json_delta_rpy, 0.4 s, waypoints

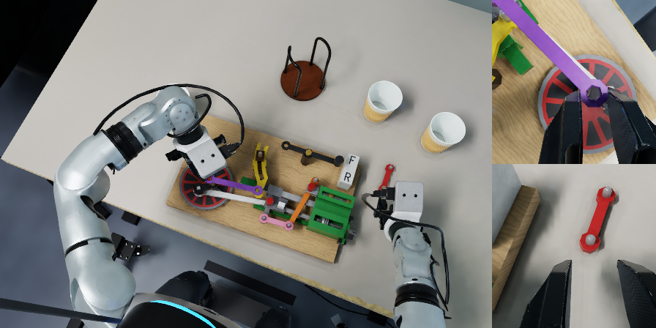R 399 -211 49, 69 28 -67, 38 -92 1, 28. L 271 129 116, -27 -40 -87, -84 54 2, 17. Camera 61 -52 944, 30 14 -94, 43 -90 0

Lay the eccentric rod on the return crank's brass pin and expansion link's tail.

{"right": {"position": {"x": -0.2, "y": -0.3, "z": -1.0}, "rotation": {"roll": 0.5, "pitch": 0.1, "yaw": -0.2}}, "left": {"position": {"x": 4.1, "y": -3.3, "z": 5.6}, "rotation": {"roll": -1.3, "pitch": -0.5, "yaw": 1.7}, "grip": 0.00}}
